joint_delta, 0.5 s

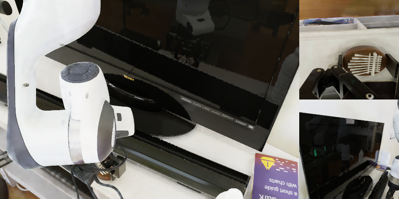R joints 13 49 -27 -146 -54 205 40, 343 -39 10, 4 1 -100, -14 99 0, 71. Camera 91 -446 766, 49 47 -73, 70 -72 0

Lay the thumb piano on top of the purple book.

R452384520447449429496459
